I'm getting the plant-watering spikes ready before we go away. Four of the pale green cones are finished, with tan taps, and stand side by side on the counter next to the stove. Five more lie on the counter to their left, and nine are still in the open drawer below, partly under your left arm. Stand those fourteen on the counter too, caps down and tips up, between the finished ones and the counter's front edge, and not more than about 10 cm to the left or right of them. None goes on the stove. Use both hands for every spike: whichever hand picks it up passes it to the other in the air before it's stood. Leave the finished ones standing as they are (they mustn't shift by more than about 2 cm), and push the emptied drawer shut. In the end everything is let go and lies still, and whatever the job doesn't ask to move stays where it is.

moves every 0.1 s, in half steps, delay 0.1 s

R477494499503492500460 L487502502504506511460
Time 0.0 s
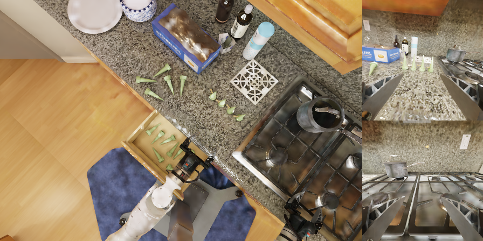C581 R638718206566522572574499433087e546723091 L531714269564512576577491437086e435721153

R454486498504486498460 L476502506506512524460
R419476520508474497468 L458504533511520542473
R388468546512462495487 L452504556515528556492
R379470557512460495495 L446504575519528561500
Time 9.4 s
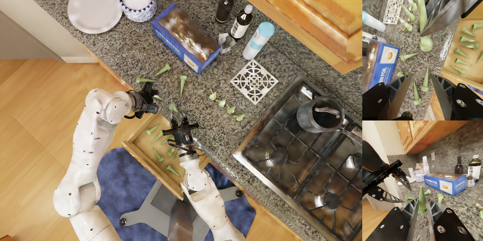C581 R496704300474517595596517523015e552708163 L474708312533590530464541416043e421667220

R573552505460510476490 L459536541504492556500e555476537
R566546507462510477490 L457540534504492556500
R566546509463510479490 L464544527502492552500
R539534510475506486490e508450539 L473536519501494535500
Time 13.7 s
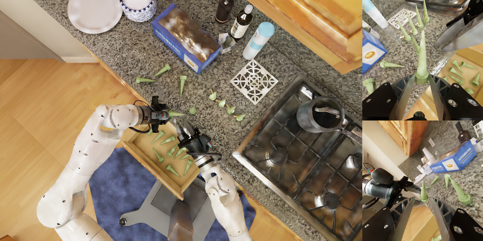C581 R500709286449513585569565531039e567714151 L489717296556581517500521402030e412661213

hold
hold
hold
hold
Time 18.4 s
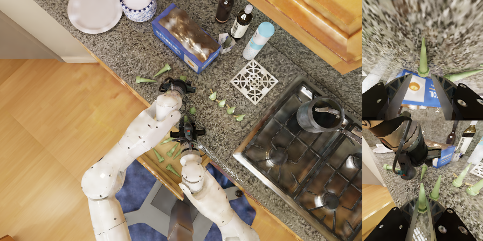C581 R507724293492557582600500509016e558697172 L504727340518574564402511514044e441666231

R500512500e513492503 L497528524
R500510500e513488506 L495516515
R503500503501502498524 L498506509499498502460
R502502501501502498524 L502504504499500502460
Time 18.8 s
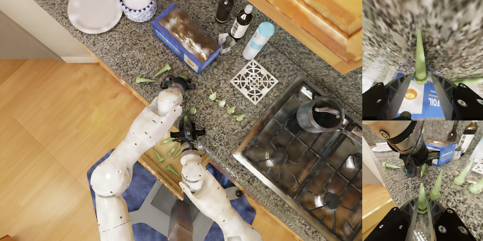C581 R507727293493557582600500509019e560696172 L504732345517575564401511513037e446668232

R497500500502500501517 L500500503500500500471
L500500500500500500471
R499494492506496500500 L496484486496498499471
R502488483511494496500 L490466472491498495490
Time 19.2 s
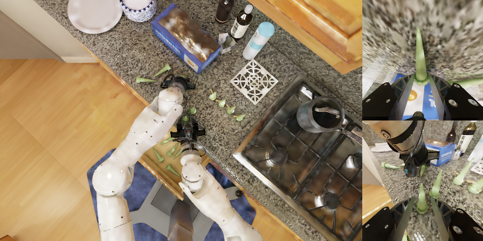C581 R507726293493556583600500509038e561697171 L503732344516576563401510513031e446667232

R503482466522488493500 L479448445478496489490
R499476452531482492500 L470444416465492483490
R500480445531480492500 L471446406463492479490
R497474445532478491500 L470458400462492480490
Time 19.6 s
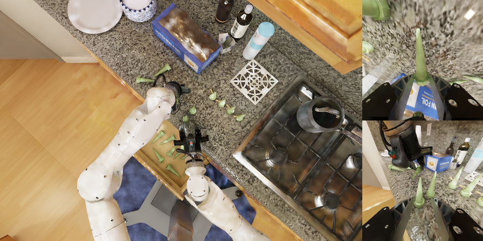C581 R510723286488541590598491517038e573700164 L498724330521586547403522504031e437663230

R500476445532480491500 L475470394463492481490
R500480445531480492500 L484476393463492481490
R500482445531480492500 L498486390462494483490
R505482446530482489500 L508488390462492480490
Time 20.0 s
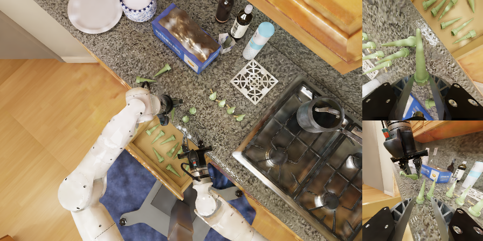C581 R512718275477520595594479527038e587701153 L493720306532592522407535489031e426660225

R503482444530480489500 L528494392462492480490
R503480444531480492500 L542500396462492483490
R508482448529482491500 L564504410465494485490
R505482451528482492500 L573508428471494488490
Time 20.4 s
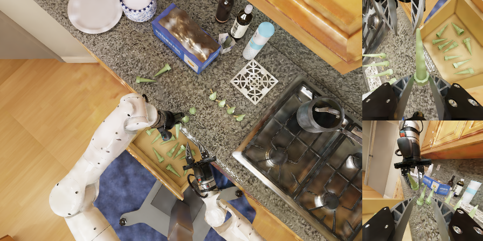C581 R513714264465499594588465533038e597699144 L500718284545589498414543471031e421660222

R503488466519488493500 L560506452482498493490
R503496481511494496500 L538502472
R499494492506496500500 L519500487
L508500494
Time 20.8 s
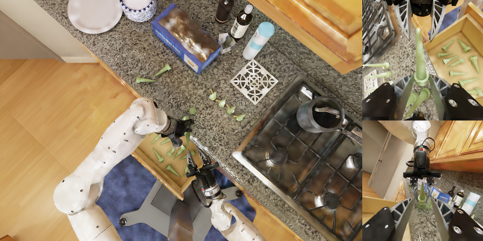C581 R514711258457489590584457535038e600697139 L511719275549586489417543465031e423661223

hold
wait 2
R490502521497500500500
R483504541496502502500
R479498548
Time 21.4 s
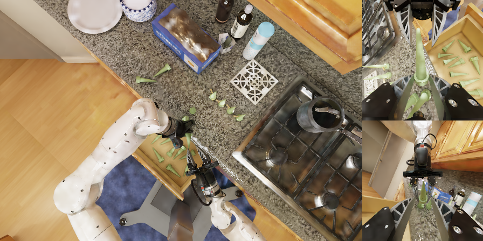C581 R513712261457490590584458535038e599697141 L511719275549586489417543465031e423661223

R483500547497502500500
R490498533497500500491
R494496519499500502491
R496500510500502500466 Le497486500
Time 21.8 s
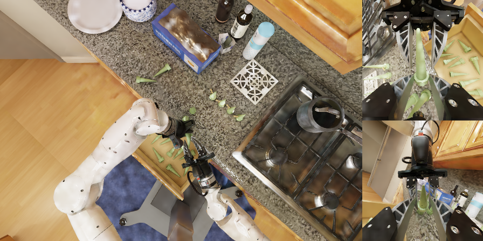C581 R510712268458491590584459535033e595698147 L511719274549586489417543465031e423661223

R496498505500500500470 Le497484500
R496500502500498500486
R497500500500500500486
R497500500500500500486
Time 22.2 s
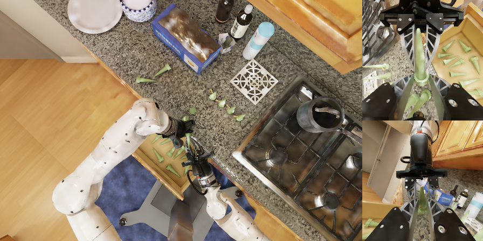C581 R510711269458491590584459535015e595698148 L511719275549587489416543465031e423659223

hold
L500500500500500500514
L500498500500500500510
L488482508503490503507
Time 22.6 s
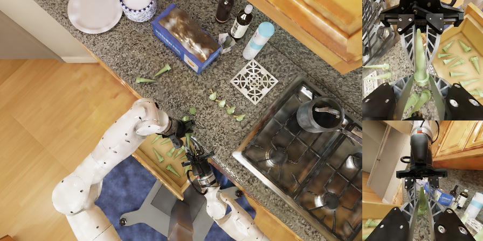C581 R509711269458491590584459535015e594698148 L511719274549586489417543465036e423659223

L471468518505480507500
R508504509492506503490 L445454548508466512500
R516506522486512507490 L426450576512454516500
R530500539478520510490 L416462591514450517500
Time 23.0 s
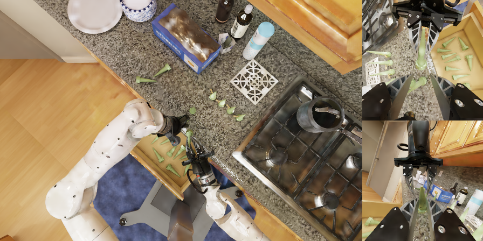C581 R511713271461495592586462534015e594699148 L503712282544590502422539451040e420657221

R545504552468528515490 L417478592512450516500
R549498556467530517490e467514519 L415494595511448518500
R549500556466530515490e461514527 L412504596511448518500
R554504557466530515490 L413514591510450516500
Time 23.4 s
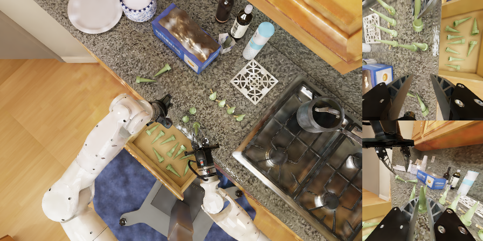C581 R519715281479515597595477523015e588700153 L485708302526593525441536428040e420655221

R554500557467530514490 L410518591510450516500
R553502561467532514490 L410526589511448518500
R547504565466532515490 L410530586511448518500
R541514562467530514490 L412538577508450518500
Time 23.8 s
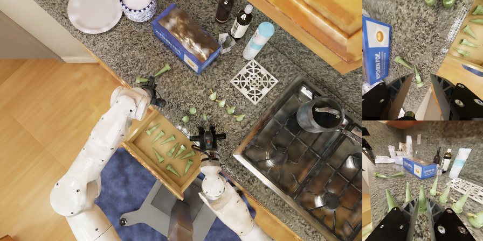C581 R529716293498539592600492506015e577699163 L466712321503592539466537414040e426655225

R538520560468530512490 L413542570510452516500
R527522539477522509490 L435536544506466511500
R519518521486514504490 L458528524502478507500
R513514509493506502490 L481512513502490504500
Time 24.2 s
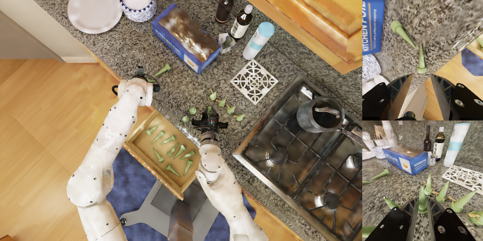C581 R533720303509556582599500490015e563691174 L453719334483589542488540409040e435656229

R505502504 L492504503
R504498501 L494500500
R506498500 L494500500
R506498500 L494500500
R504498501
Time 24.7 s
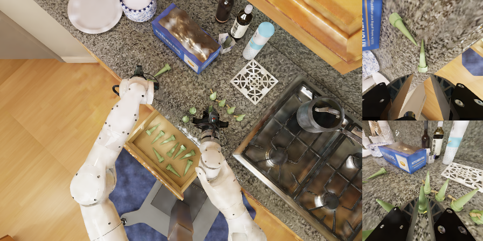C581 R534721304510558581599500488015e561690175 L451720335481589542490541409040e436657230

hold
hold
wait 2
R502512501 L494520510
R502524501 L489542519
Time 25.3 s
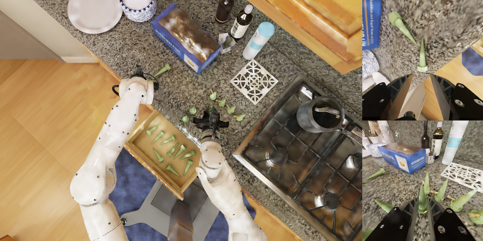C581 R534721304509557581599500488015e562690175 L450721335480589542490541409040e437657230

R504526501 L487552518
R503524500 L489548519
R503514500 L494534513
R501512498 L498520506
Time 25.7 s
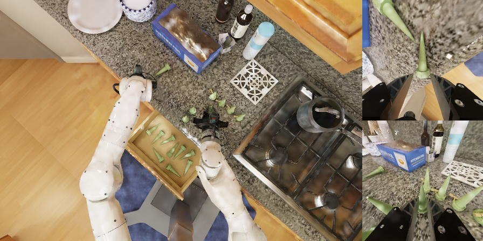C581 R535724304509557581599500488015e562691175 L448730339480588542489541409040e441660232

R500506500500500497525 L500508503498500499461
R500506500498500499525e507492504 L504504501498500499461
R498502499500500500518e507492504 L504502501498500499472
R504498501 L506500500498500499472
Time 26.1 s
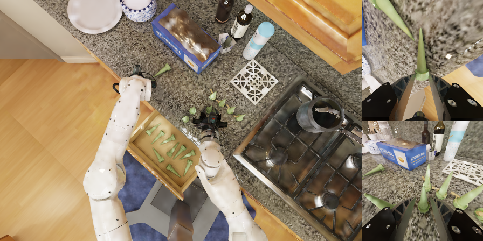C581 R534726304509558581599500488037e562691175 L447732340480589541490540409030e443661232

R496488480502500507500 L515488486496502489472
R489474461504500517500 L524476473494506479490
R464456435508500533500 L542470446490510465490
R438442412510500546500 L565474419487514454490
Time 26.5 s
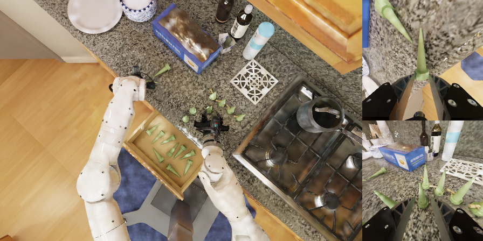C581 R534722298505557582599509487038e565695171 L450729335491592538493538408030e437660230

R405450423513500549500 L571480408487516451490
R384464442513500549500 L574484405484518452490
R367486467511500549500 L571486406484518452490
R366496487511500549500e429536475 L566488406485514453490
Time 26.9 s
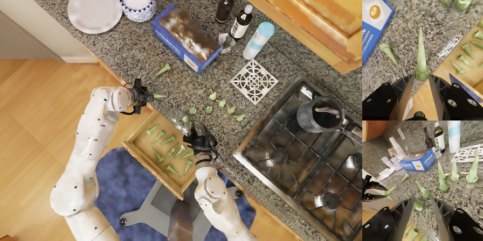C581 R515714285488548587589544488038e562708161 L464725316529592526496529404030e420660221

R372506498508500546500e429528478 L559490411485514456490
R382510501506500542500 L559490414487514457490
R418506497505500528500 L538492441491508471490
R451506489503500518500 L521498463493506483490
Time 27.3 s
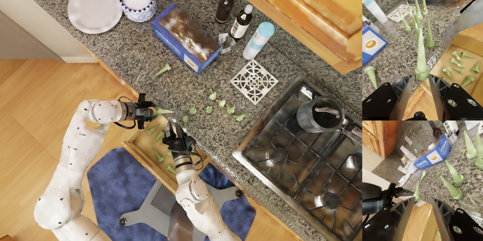C581 R490713285474536590571570492038e550713157 L476722298559579514495520402029e411660212

R480500493501500508500 L514498483498504490490
R488500495 L503502497
R494498498
R496498499
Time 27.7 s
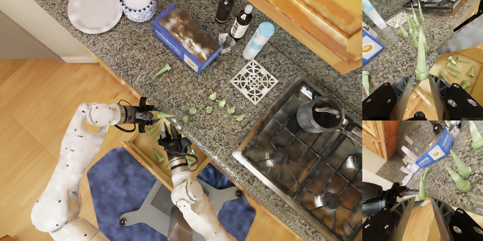C581 R486713284473534590567574493038e547713156 L478722295564576511495519402029e409660211

R496498499
R496498499
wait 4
R496506520
R493510539498496499500
R495518546497496497500
R498520546498498496500
R496516529497500497491e511474530
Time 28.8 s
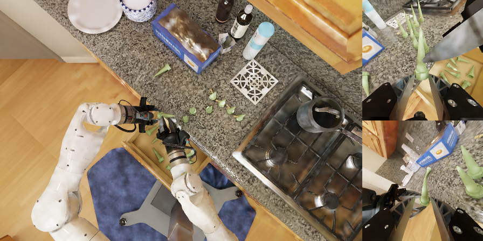C581 R483714291471534589567574494038e546710161 L478722295564576511494519402029e409660211

R501512517498500499491e517480523
R502508510500500497466
R505506504500500500470
R499498502502500501484
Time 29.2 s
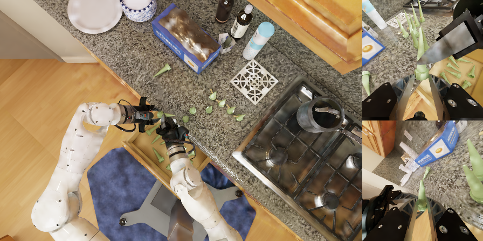C581 R483717294471536589568573493018e547706164 L478722295564576511495519402029e409660211

R499498502500500500484e509496505
R499498502500500500484e509496505
hold
L501500496500500500514
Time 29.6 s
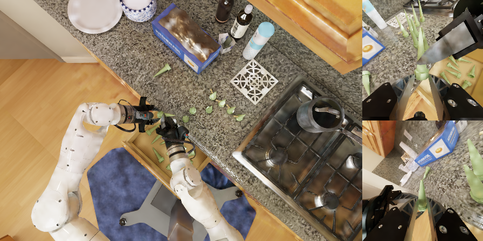C581 R483717295471536589568573493018e548706165 L478722295564576512495519402029e409660211

L501498496500500500511
L489486498502496501508
L472472505504488501500
R523498488499498492490e537494503 L469462542510476501500
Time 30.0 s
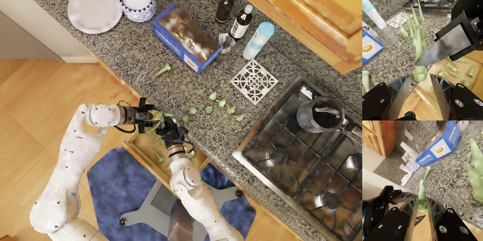C581 R483716295471535589568573494018e549705165 L476721294563576513497519402039e408659210

R541496474499496483490e558496500 L474462578513468501500
R570476452499492467490 L490480597513466501500
R582462430497488458490 L505498605513466501500
R601452442498488453490 L512510603511466502500
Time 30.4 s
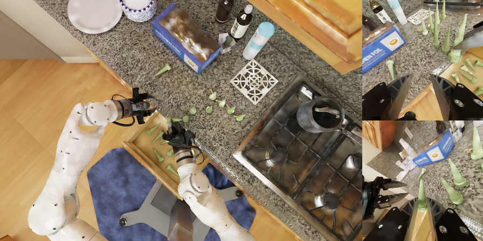C581 R495715287474543587580559495018e560704164 L474716310558575532518527405039e409659210

R605452456498486453490 L507512604511466502500
R612480499498488453490e557472502 L510514604513466501500
R607508532498488453490e545462510 L507514604513464501500
R579552555497490455490 L510520596511466502500
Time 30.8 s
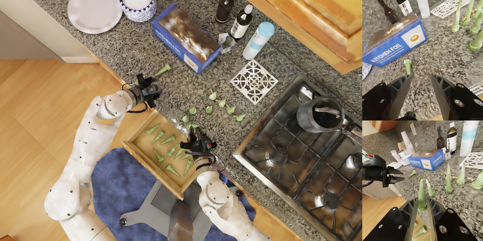C581 R516709282482552584596528503018e574699164 L477719332547572551540535415039e418663218

R552576569495492456490 L508520592510468501500
R520570547495494469490 L502518562507478501500e546530524
R515544529497498482490 L493514536504484501500e528524511
R502522513499498492490 L489506519503490500500
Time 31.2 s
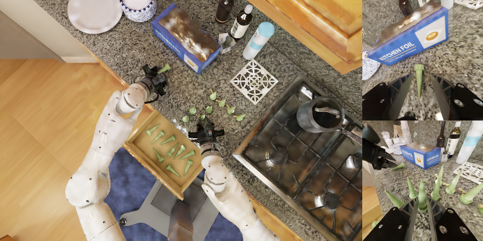C581 R525721293492557582600502508018e576691169 L481724346536569563554540426039e428668225

R500506503 L493500508
L492496506
L493496505
L493496505
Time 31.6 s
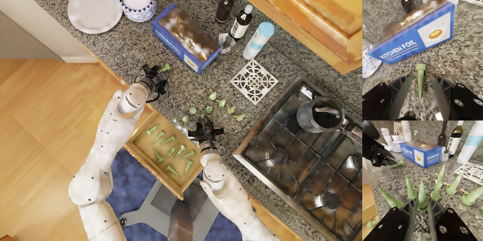C581 R525723294492557582600500509018e575691170 L480725347535569564555540427039e429669225

L495498503
L496498502
L496498502
hold
hold
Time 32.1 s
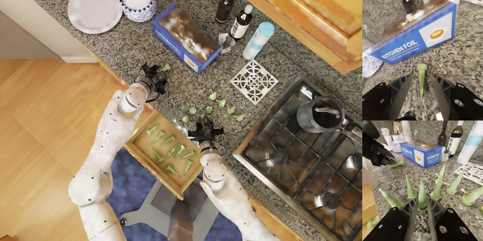C581 R525723294492557582600500509018e575691170 L480724348534568564556540427039e430669226

hold
R502512501 L507514514
R502524501 L515528529
R503530500 L521538531
R504526498 L511536533
R503516500 L503526524
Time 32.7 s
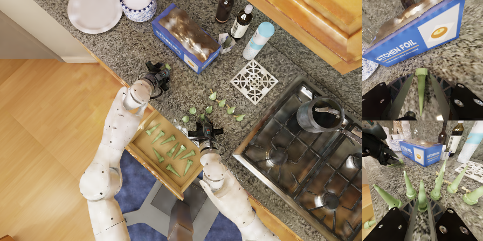C581 R526726294493557582600500509018e575691170 L483729353535568565555541427039e438671229

R501512498 L499516513
R498508499499502502523 L498506506500500500461
R498508499499502502523 L503504500498502499461
R497504500499500502517 L504504498500502500471
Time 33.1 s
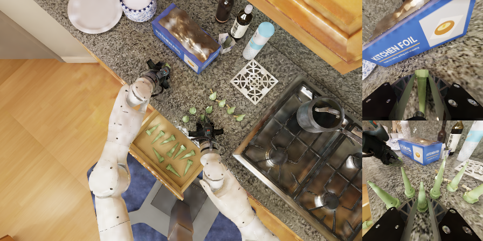C581 R526728294493557582600500508030e575692169 L483732356535568565556540428030e443671231

R497502500 L504502498500500500471
R498496490505492494500 L500486482494496498471
R499490483512486489500 L493472468491492495490
R500486466521476479500 L500458433485486487490
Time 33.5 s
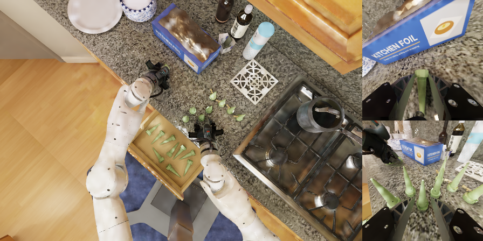C581 R526727293492555583599497512039e578692168 L482730354533569564559538428030e439671229

R497482452528468471500 L507458397477482480490
R495486445530464468500 L518464381477482480490
R492486445530462468500 L530478377476480482490
R493492444528464468500 L535488374476480482490
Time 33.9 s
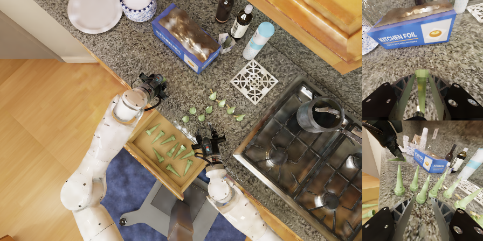C581 R527724284482539590591472530039e592690159 L480723334533575557575516436030e422669221

R494492442528464468500 L534490378476480482490
R494492442530464468500 L538494380476480482490
R496492444530464468500e543480453 L543496381476480482490
R494494442528464468500e536480455 L550500382476480482490
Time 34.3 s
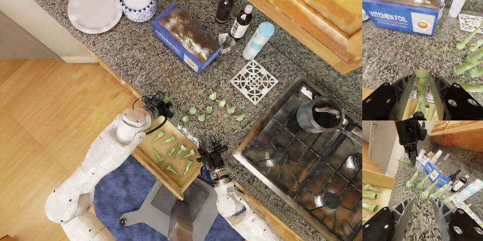C581 R527722272466524591571443542039e604684150 L486722309535580548586493449030e413668213

R499494443528466468500 L554500383475478483490
R499494443529466467500 L561502386475478483490
R500494445530466468500 L566502393476478482490
R500492445529466470500 L572504396475480483490
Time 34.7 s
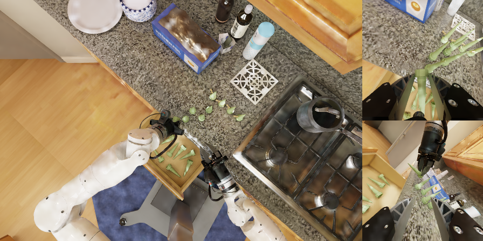C581 R526719260447515584543419541039e610678141 L498721286539583540591472470030e409665209

R503494447528466468500 L576504400475480483490
R504492453528468468500 L584500412476480482490
R505494454526470470500 L584498419478480483490
R505496467518480479500e509492481 L560498443485486487490
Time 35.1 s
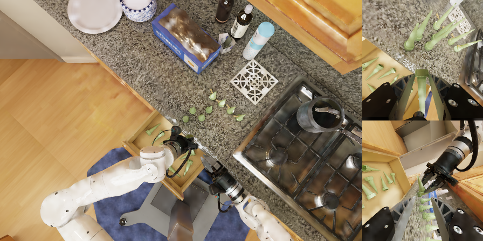C581 R525717249430512571513405529039e614673136 L513722267544584531590456493030e411668211

R506498481510490488500e505500485 L537498463491494492490
R502500491504494495500 L516500482494496498490
L506500490
L501500496
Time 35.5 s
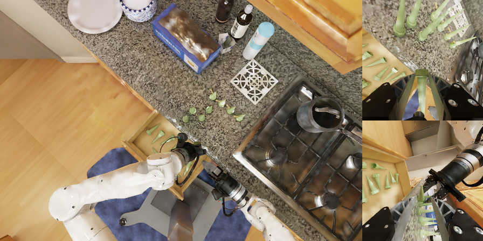C581 R526717245426513566503403523039e615671134 L520721261546584529587452501030e414671214

L501502496
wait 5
R486508517499500502500
R471514533496498505500
R467516538496498505500
